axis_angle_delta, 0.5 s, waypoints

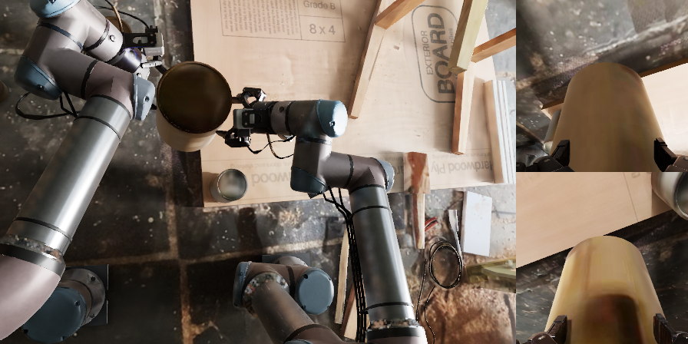R 451 -67 242, 22 60 -77, -94 35 0, 88. L 508 86 244, -21 -60 -77, 94 -34 0, 88. Camera 185 97 1118, 14 -27 -95, -3 -96 27

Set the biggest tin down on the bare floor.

right position: 0.2 3.4 -2.4; rotation: 0.78 -0.58 0.25 0.5
left position: -0.1 3.0 -2.4; rotation: -0.89 0.31 -0.33 0.6
